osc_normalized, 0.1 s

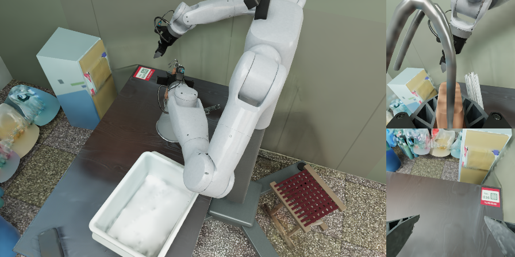R 515 -265 359, 57 9 -81, 14 -99 -1, 82. L 350 -41 459, 52 -80 -30, -85 -44 -30, 15. Camera -41 822 1327, 20 -58 -79, -95 -33 0

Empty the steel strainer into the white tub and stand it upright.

[0.000, 0.000, 0.000, 0.000, 0.000, 0.000, -0.99, 0.038, 0.110, 0.071, 0.016, -0.014, 0.037, 1.00]
